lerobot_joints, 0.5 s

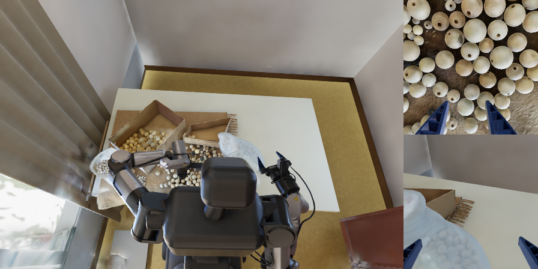R joints 30 -13 -29 -132 96 -46 32, 334 -305 236, 92 29 -28, 31 -95 2, 101. L joints -58 54 -71 -116 -117 -80 -81, 282 156 79, 0 1 -100, -100 -9 0, 38. Camera -102 42 1315, 46 0 -89, 2 -100 1
{"right_j1.pos": 30.4, "right_j2.pos": -12.8, "right_j3.pos": -28.7, "right_j4.pos": -132.4, "right_j5.pos": 95.8, "right_j6.pos": -46.0, "right_j7.pos": 32.4, "right_grip.pos": 100, "left_j1.pos": -58.2, "left_j2.pos": 53.6, "left_j3.pos": -70.8, "left_j4.pos": -115.9, "left_j5.pos": -116.8, "left_j6.pos": -80.3, "left_j7.pos": -81.3, "left_grip.pos": 37}

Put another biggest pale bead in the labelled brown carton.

{"right_j1.pos": 30.4, "right_j2.pos": -12.8, "right_j3.pos": -28.7, "right_j4.pos": -132.4, "right_j5.pos": 95.8, "right_j6.pos": -46.0, "right_j7.pos": 32.4, "right_grip.pos": 100, "left_j1.pos": -57.7, "left_j2.pos": 47.7, "left_j3.pos": -76.5, "left_j4.pos": -119.1, "left_j5.pos": -122.7, "left_j6.pos": -80.0, "left_j7.pos": -85.3, "left_grip.pos": 36}
